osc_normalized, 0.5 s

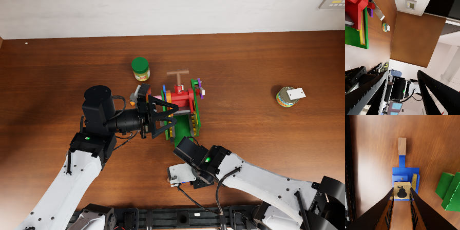R 141 -37 32, -2 15 -99, 98 20 1, 29. L 267 28 267, 14 -98 -12, 23 -9 97, 56. Camera 67 31 785, 36 0 -93, -2 -100 -1

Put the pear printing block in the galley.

[0.003, -0.015, -0.013, -0.066, -0.020, -0.004, 1.00, 0.000, 0.000, 0.000, 0.000, 0.000, 0.000, -0.16]
